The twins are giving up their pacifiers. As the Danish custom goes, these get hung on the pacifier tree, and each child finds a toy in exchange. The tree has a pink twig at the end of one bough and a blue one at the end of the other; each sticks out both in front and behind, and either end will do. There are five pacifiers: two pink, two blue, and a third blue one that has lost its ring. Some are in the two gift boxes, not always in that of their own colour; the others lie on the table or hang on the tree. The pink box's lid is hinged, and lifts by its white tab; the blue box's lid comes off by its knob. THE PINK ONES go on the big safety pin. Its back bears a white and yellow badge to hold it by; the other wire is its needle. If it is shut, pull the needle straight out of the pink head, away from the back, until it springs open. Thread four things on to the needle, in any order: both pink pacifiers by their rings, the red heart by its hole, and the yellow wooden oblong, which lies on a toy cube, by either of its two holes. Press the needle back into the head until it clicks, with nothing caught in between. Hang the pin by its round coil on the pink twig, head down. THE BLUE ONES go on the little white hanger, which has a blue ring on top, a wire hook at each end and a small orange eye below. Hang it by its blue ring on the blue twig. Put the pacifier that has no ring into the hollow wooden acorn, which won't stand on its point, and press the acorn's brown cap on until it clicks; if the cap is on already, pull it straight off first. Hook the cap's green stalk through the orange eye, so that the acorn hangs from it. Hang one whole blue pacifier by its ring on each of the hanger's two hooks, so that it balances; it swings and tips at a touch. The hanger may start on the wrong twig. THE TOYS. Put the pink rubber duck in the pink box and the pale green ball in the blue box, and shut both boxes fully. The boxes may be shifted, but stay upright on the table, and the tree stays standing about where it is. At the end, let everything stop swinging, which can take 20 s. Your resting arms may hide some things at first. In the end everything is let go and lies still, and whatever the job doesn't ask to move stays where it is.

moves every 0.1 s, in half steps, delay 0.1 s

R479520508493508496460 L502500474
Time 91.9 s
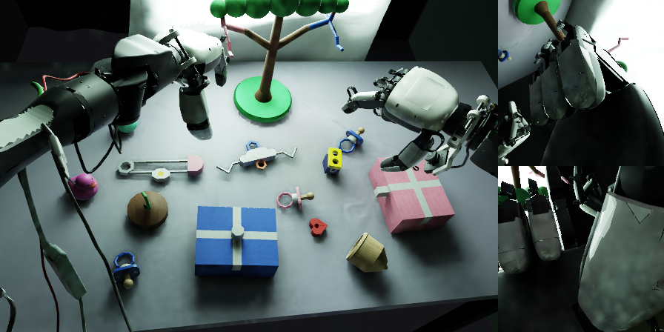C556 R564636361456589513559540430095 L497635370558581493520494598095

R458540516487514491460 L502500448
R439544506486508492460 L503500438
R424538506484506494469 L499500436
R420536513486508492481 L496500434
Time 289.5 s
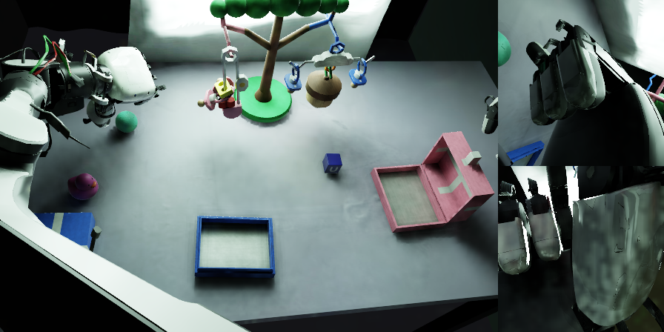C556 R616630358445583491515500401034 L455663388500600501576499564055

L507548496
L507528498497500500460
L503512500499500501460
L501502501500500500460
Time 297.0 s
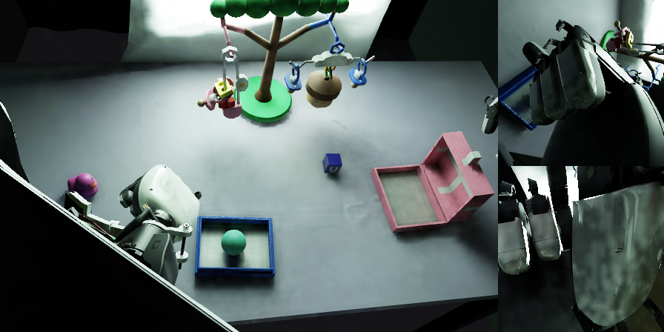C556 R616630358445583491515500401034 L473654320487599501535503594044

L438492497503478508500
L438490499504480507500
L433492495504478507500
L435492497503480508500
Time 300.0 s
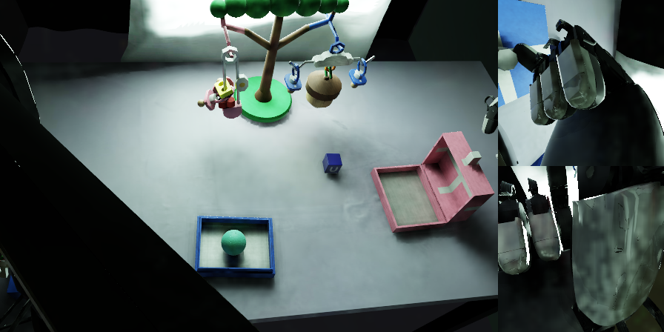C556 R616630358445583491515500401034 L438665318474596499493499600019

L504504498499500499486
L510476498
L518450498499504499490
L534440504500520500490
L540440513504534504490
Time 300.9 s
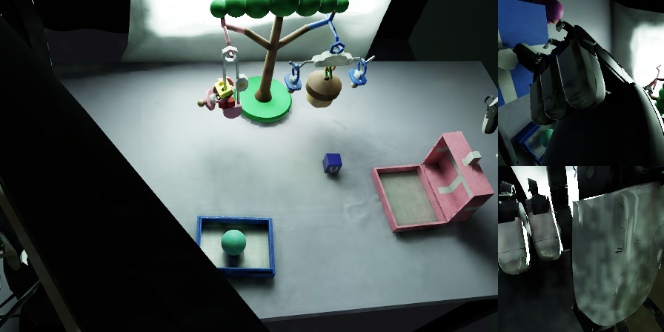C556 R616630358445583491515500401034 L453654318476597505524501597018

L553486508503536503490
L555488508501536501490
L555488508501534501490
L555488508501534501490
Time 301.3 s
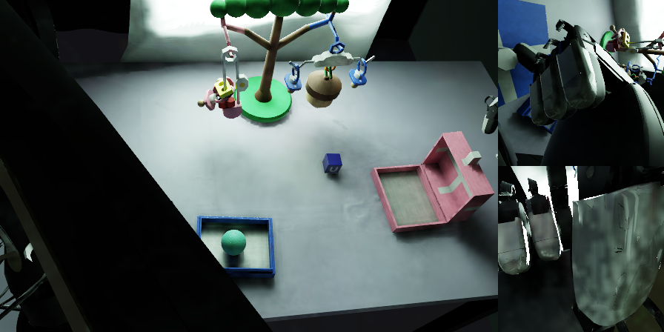C556 R616630358445583491515500401034 L464652320478597512549500587018

L557488509501536499490
L556488511503536500490
L554488512503536503490
L556488514501536501490
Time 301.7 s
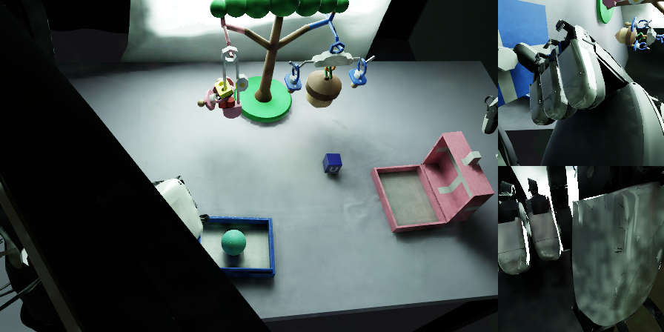C556 R616630358445583491515500401034 L479651320483597518573500568018

L554488515501536501490
L553488514503536500490
L551488515504536501490
L550488517503534503490
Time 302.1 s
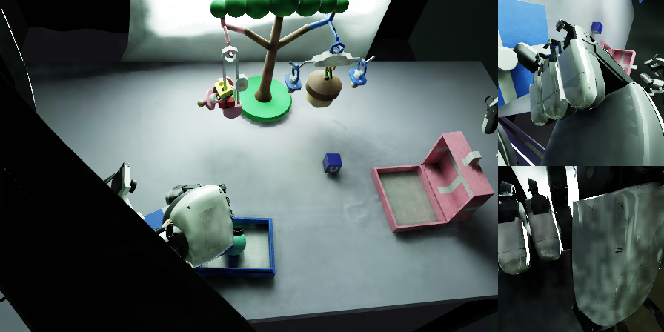C556 R616630358445583491515500401034 L490650321489597521588500548018

L553488516503534503490
L550488519504534501490
L529490516503520500490
L522494518504514501490
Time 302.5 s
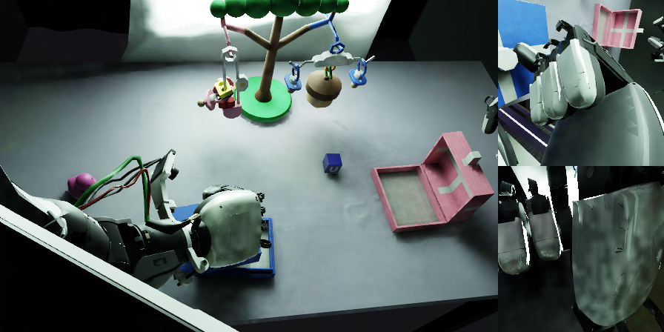C556 R616630358445583491515500401034 L501648322494597523597500525018

L527496512503518500490
L532496510503520500490
L524496512503514500490
L517500511503508500490
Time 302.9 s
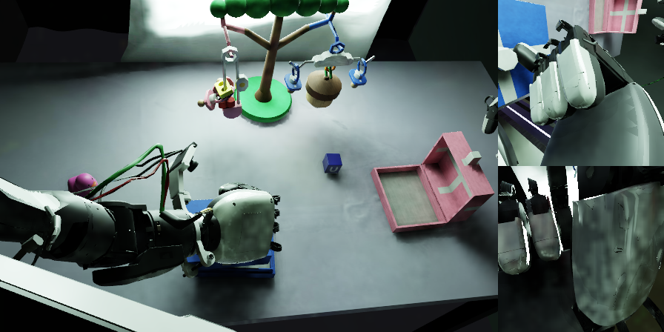C556 R616630358445583491515500401034 L506648323496597524599501512018

L514504508503508497490
L514508505500508497490
L514508505501508499490
L514506505501508499490
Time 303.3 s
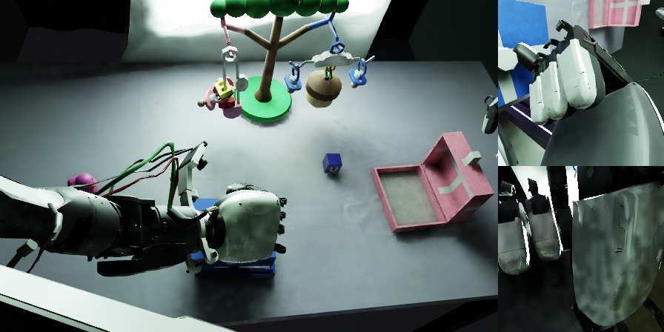C556 R616630358445583491515500401034 L509650324498597525600501506018

L514506502501508499490
L509504505
L504500504
L503498503
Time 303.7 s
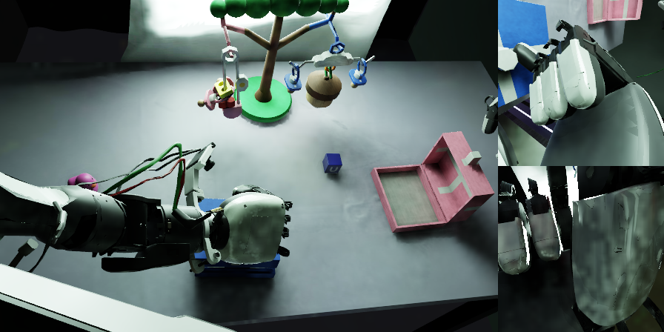C556 R616630358445583491515500401034 L511651324499597525600500502018

L503498503
L501498501
L500496503
hold
L500512503
L501526501500500497490
L503530497
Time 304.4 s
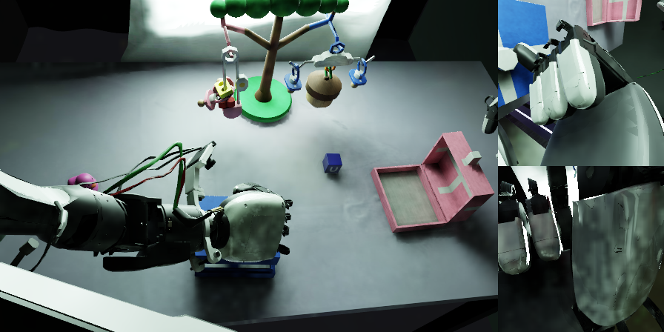C556 R616630358445583491515500401034 L511652326499596527600500502018

L505528494
L504520496
L504516496
L503516497
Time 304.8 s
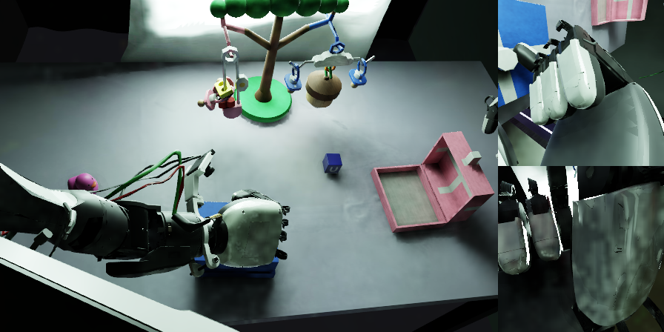C556 R616630358445583491515500401034 L511656326500596526600499502018

L503516497
L503518497
L503512497
L501506499500500497526
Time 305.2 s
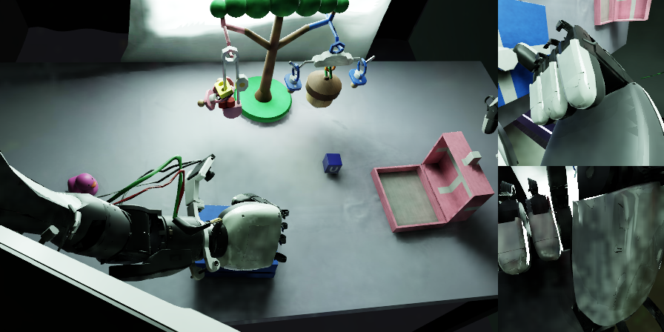C556 R616630358445583491515500401034 L511659325501597526600499502018

L499502499501500499526
L499502499500500500517
L500502497499500501511
L500502497500500500508
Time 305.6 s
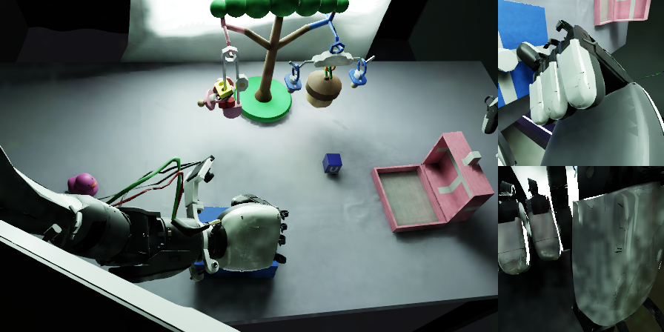C556 R616630358445583491515500401034 L511659325501596527600498502030

L499502499500500500506
L499502499499500501505
L499502499499500501505
L499500499500500500505
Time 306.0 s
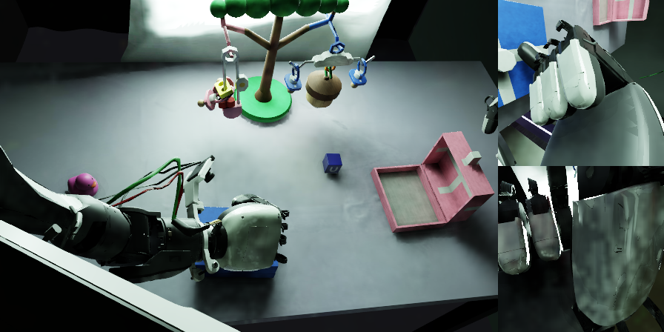C556 R616630358445583491515500401034 L512659325502596527600498502033

hold
hold
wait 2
L500478500
L501454501
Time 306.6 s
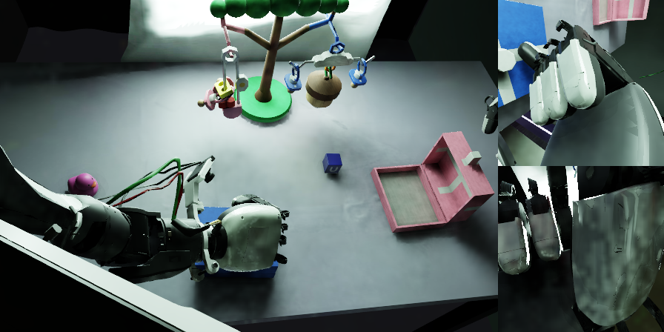C556 R616630358445583491515500401034 L511659325502597526600498502033

L502438504
L502428510
L471456519499492499531
L443482532493484496531
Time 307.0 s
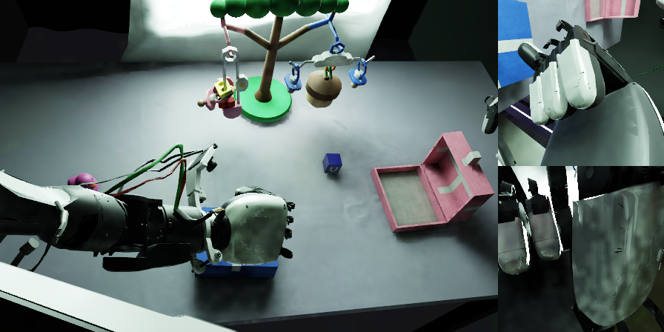C556 R616630358445583491515500401034 L512650324502597523600497502037

L425498540490480496523
L446500529494488497514
L450500527494490497509
L443502526490486493507
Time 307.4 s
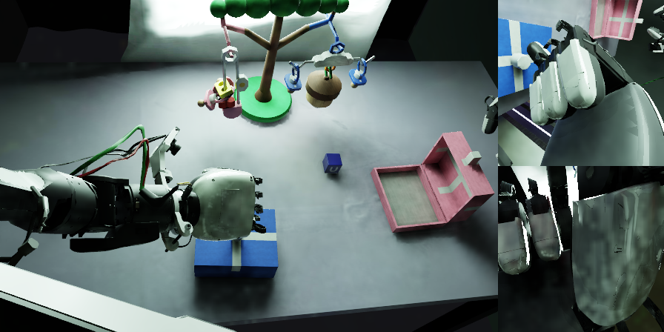C556 R616630358445583491515500401034 L500650329502599516599496514058

L429504535488484495506
L450502527494490497505
L453502527496490496505
L447504525488486492500
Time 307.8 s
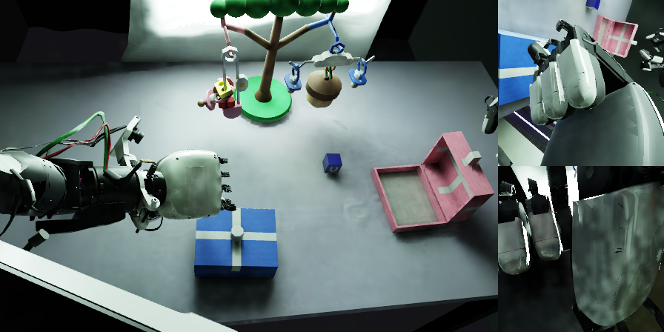C556 R616630358445583491515500401034 L489651334503600508597495524060

L433506531486484495500
L453502527494490497500
L454502529496490496500
L447506525490486493500
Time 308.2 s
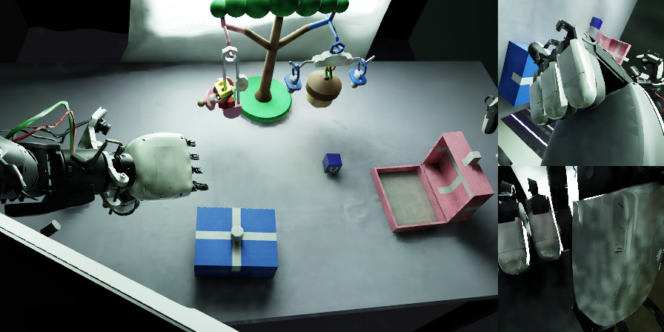C556 R616630358445583491515500401034 L478652338508600498593494535060

L432508532487484496500
L453504524493492499500
L454504526496492496500
L447506525488486492500
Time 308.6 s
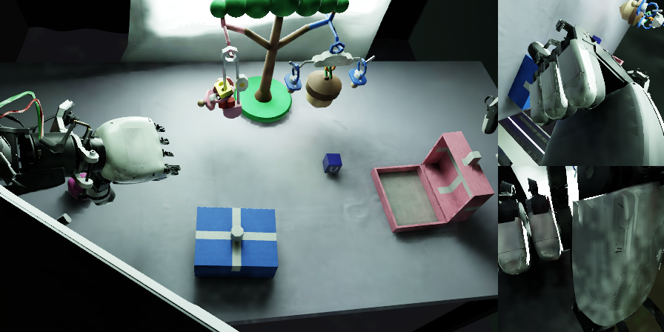C556 R616630358445583491515500401034 L468653342510599491590495544060

L432510532487484496500
L453506527496490499500
L456506524494492497500
L450510522487488493500
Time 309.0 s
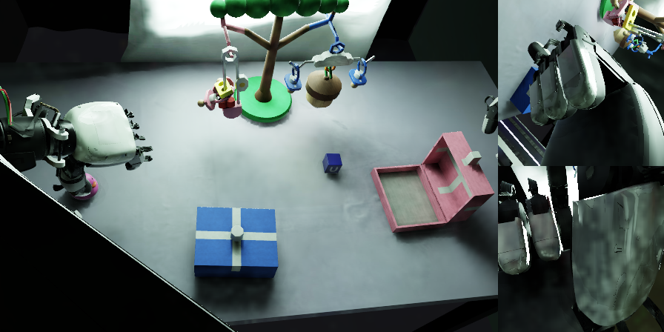C556 R616630358445583491515500401034 L457654346516597482584497555060

L442512528490488496500
L451510526494490497500
L468518517497494497500
L479524511497498497500
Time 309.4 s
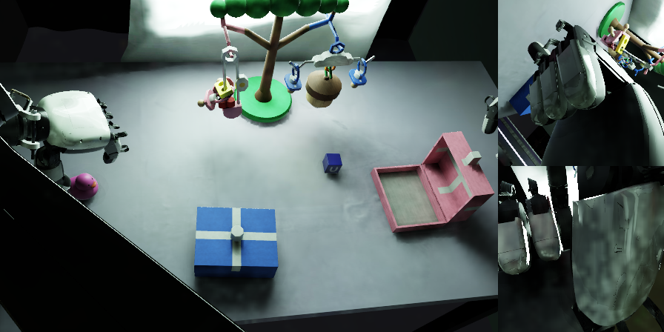C556 R616630358445583491515500401034 L447656350519596477578499562060

L487524505497498497500
L490520505497498497500
L493516504
L492514506500500497500
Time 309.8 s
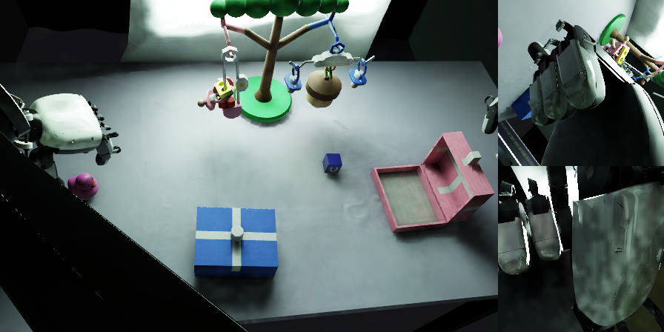C556 R616630358445583491515500401034 L443660351520595475577501564060

L493512504
L494514503499500499500
L496512504499498499500
L499506504
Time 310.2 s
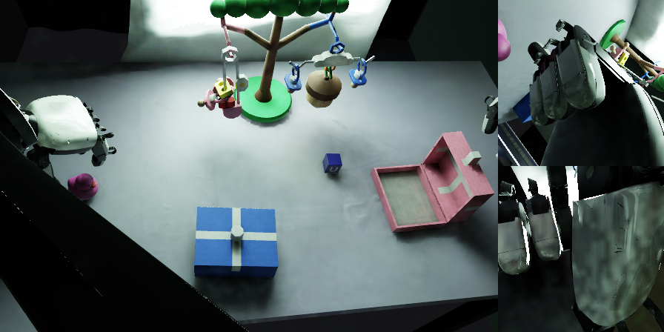C556 R616630358445583491515500401034 L441662352521594474576501565060

hold
hold
L504500501
L504500501
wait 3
L501520499
L501542496
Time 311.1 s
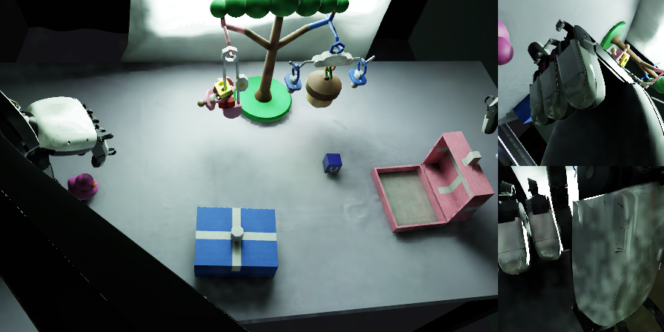C556 R616630358445583491515500401034 L441663352522594474576501565060

L504550493
L505548488
L504530493499500499460
L501512496499500499460
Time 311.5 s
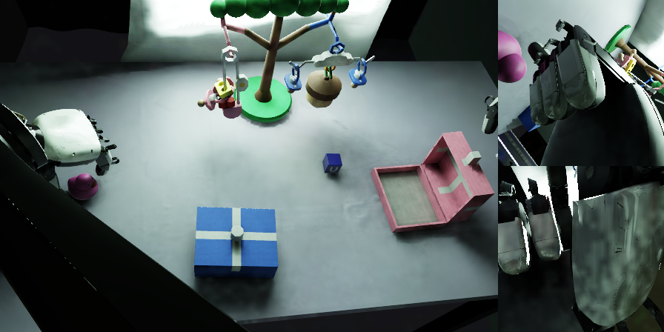C556 R616630358445583491515500401034 L442671351522594474576500565056

L499504499500500500460
L499500499500500500467
L499500499500500500467
L499500499500500500467
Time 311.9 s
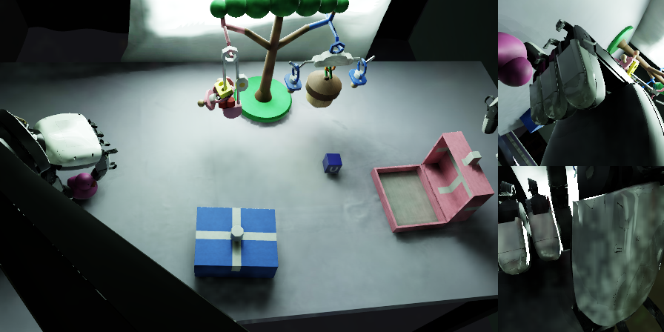C556 R616630358445583491515500401034 L442672351522594474576500565037

L507468501
L516436504504498498490
L537430504512492492490
L552440502517486488490
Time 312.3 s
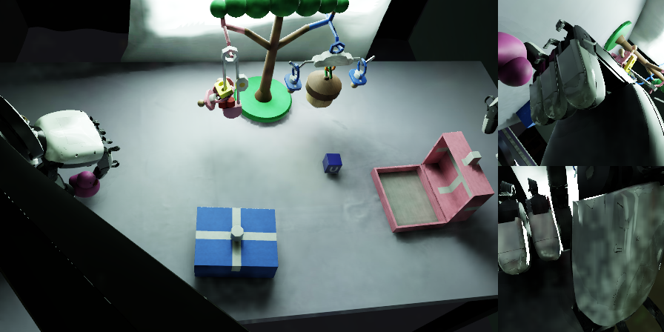C556 R616630358445583491515500401034 L444666351524594476575497566037

L566456488511486485490
L577474479508486483490
L579482480508482483490
L577488482508482483490
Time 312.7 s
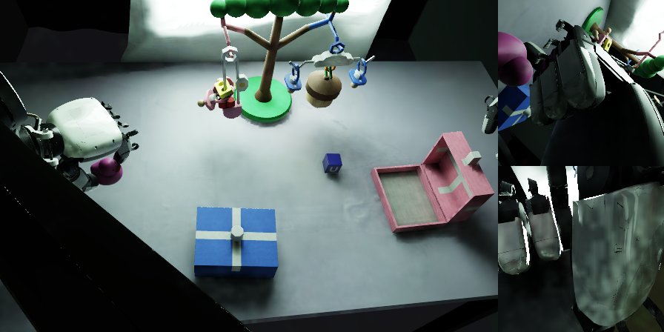C556 R616630358445583491515500401034 L456659351535593491566483573037

L579488480506482484490
L583488481505480483490
L580488482504482481490
L580490482502482483490
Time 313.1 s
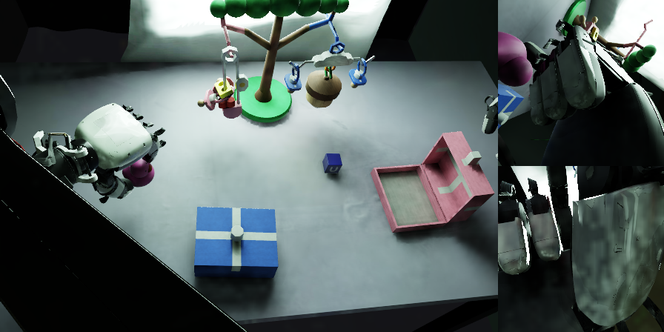C556 R616630358445583491515500401034 L472656349545589504552470580037

L581490483502480483490
L586488481501480482490
L588490481498482482490
L588492481498482482490
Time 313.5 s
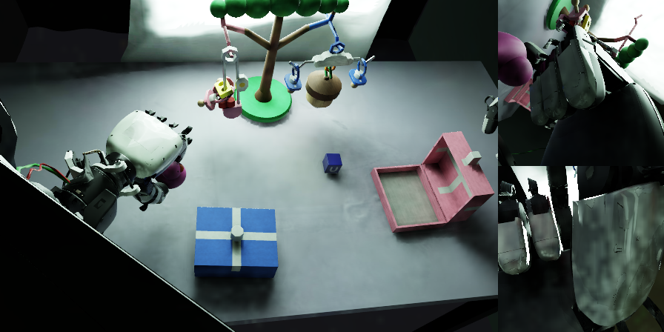C556 R616630358445583491515500401034 L485654348552584514535464586037

L590492483498484482490
L567496483497492486490
L570496486495494487490
L572498493494488489490
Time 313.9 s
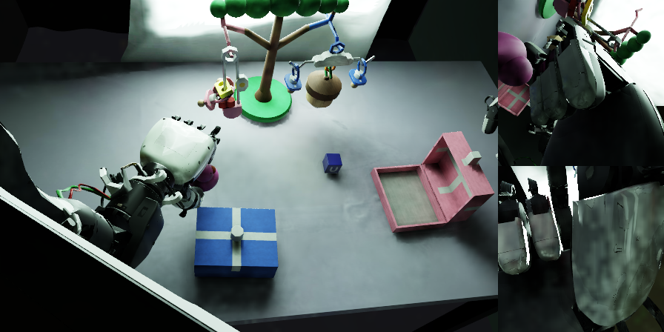C556 R616630358445583491515500401034 L496653346556581519525462589037

L588494494495488485490
L570498489495496487490
L572502490494500489490
L575504499493496490490
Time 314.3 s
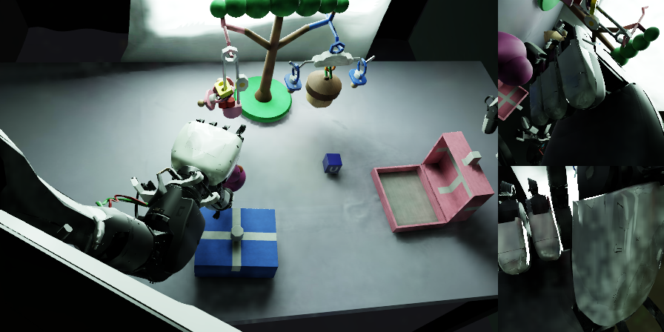C556 R616630358445583491515500401034 L508652346559578521516463592037

L589500501494494489490
L571500495495500490490
L575500493494504489490
L574504500491500495490
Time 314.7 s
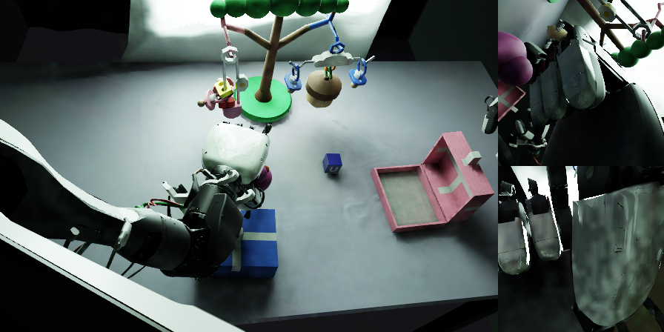C556 R616630358445583491515500401034 L519653347561577521511466593037

L588502505493500496490
L572500499496504493490
L573500497494506495490
L572504504492504500490
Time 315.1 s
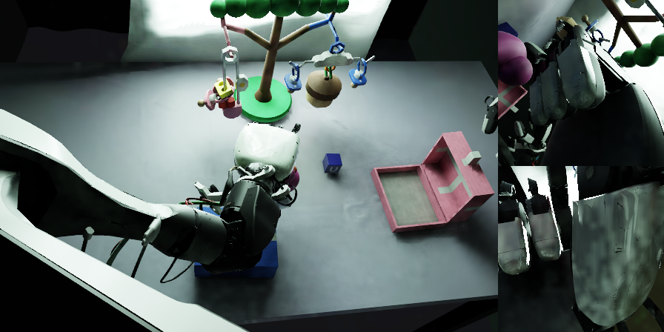C556 R616630358445583491515500401034 L531654348561577518510470595037

L585500508494506500490
L569498502497508497490
L571500497494508497490
L572504502493506504490
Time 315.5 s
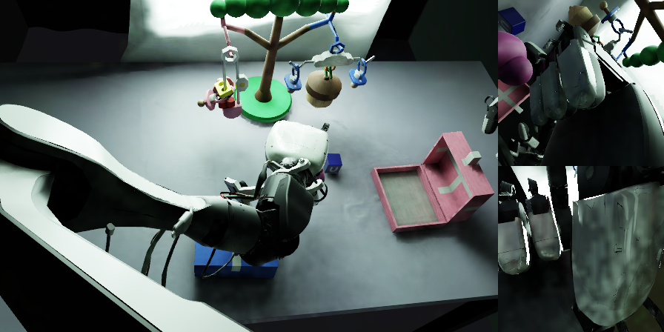C556 R616630358445583491515500401034 L542655349560579513512475596037

L585500508494508503490
L569496502496508499490
L569498502496510502490
L574504503495510509490
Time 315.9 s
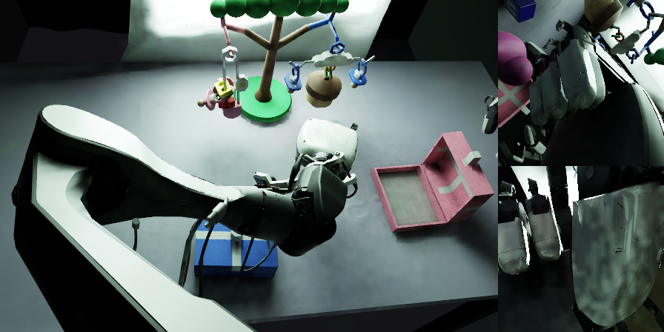C556 R616630358445583491515500401034 L554655350557582508517480596037

L587500510495510509490
L571496500496510502490
L572498499497510503490
L572504504495510512490
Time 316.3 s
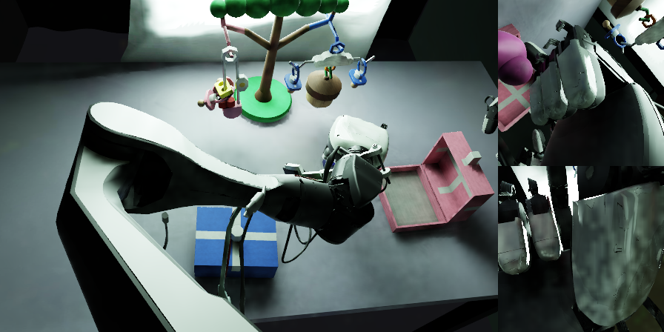C556 R616630358445583491515500401034 L565656352552586502522484596037

L587500510495510512490
L571494503497508503490
L571502500496508504490
L572512502492508514490
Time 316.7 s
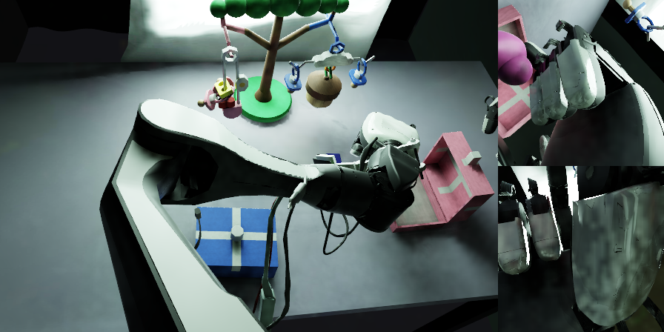C556 R616630358445583491515500401034 L577657353545589497528490596037

L581514507494508516490
L571500503497508506490
L557514498497506503490
L540528499497502506490
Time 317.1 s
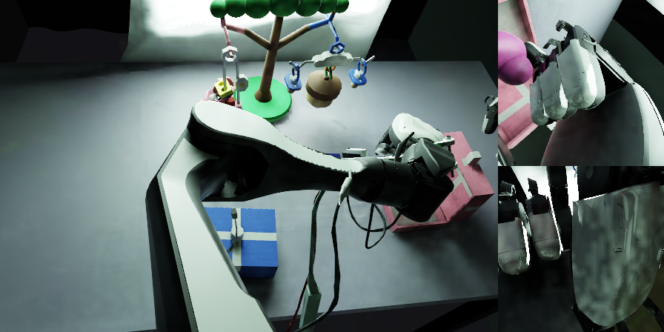C556 R616630358445583491515500401034 L588659354537593491532496595037

L534530502496500507490
L530528498497502506490
L527520498499502504490
L517518497
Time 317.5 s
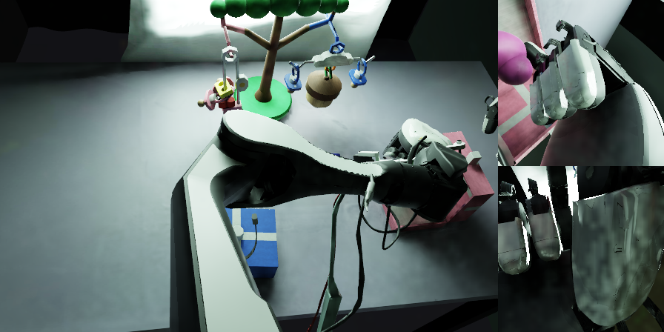C556 R616630358445583491515500401034 L592664355533594490532499595037

L510516498
L504518496
L503516497
L503516497
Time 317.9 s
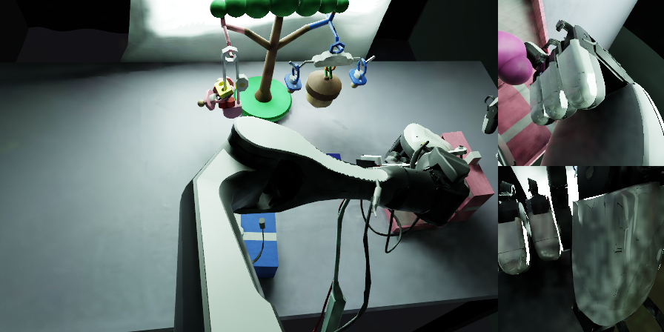C556 R616630358445583491515500401034 L594668355532594489532500595037

L504514498
L504510498
L504504496
L504500496
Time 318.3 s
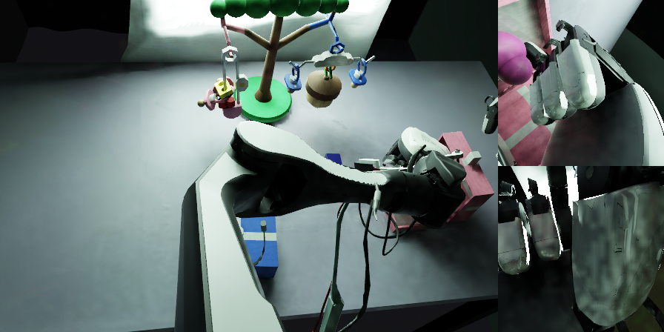C556 R616630358445583491515500401034 L594670355532594489532500595037

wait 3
R491520497 L501500499499502499526
R484540496 L501500499499502499526
R484536491 L500474500500500500520
R487522488494496500500 L500450500500500500512
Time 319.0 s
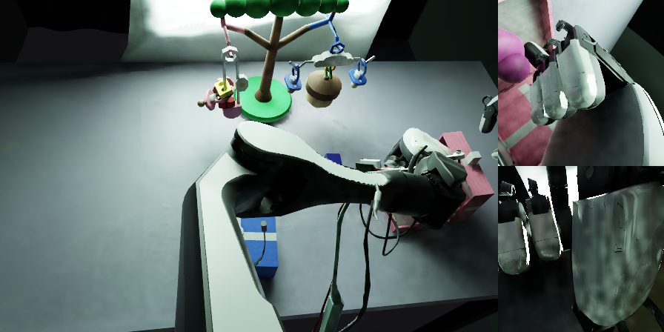C556 R616633359445583494514502401034 L594670354532594488533501594046

R494508495 L502432504501500499508
L500428508504500498506
L480452484503500500505
L460478455500500500505
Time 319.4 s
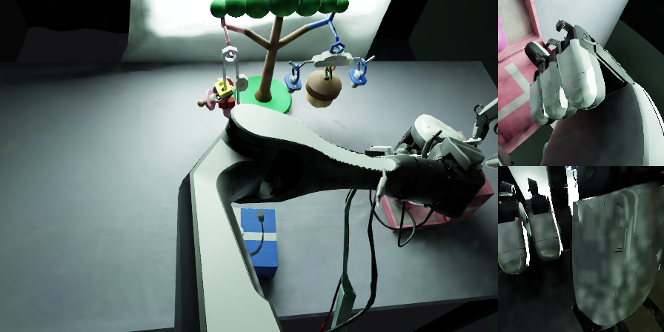C556 R615635358446584491516500401034 L595658354532594489533499594051

L451492438497500500505
L463498457499500501505
L463496460
L457492452
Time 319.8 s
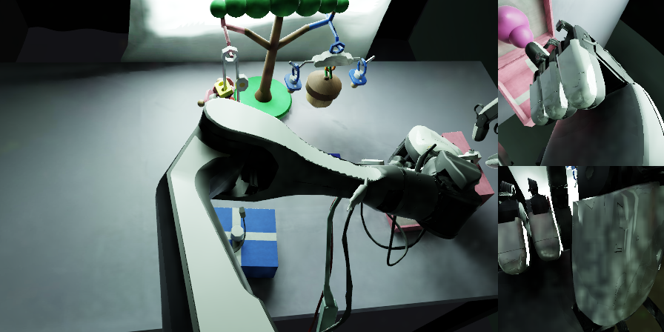C556 R615635358446584491516500401034 L588656344532594489533499594052

L450492440
L464498456
L465496459
L457492452
